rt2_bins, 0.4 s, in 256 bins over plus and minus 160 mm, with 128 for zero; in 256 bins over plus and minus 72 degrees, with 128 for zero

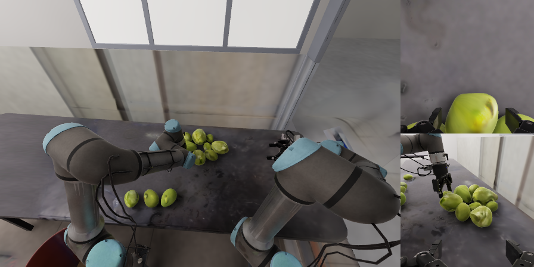R 531 -352 191, 29 83 -47, 95 -32 1, 87. L 564 117 45, 11 -12 -99, 63 78 -2, 88. Camera -102 -17 949, 70 4 -71, 6 -100 1

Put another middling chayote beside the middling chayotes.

0 128 128 128 128 128 128 0 129 127 120 128 128 128 0
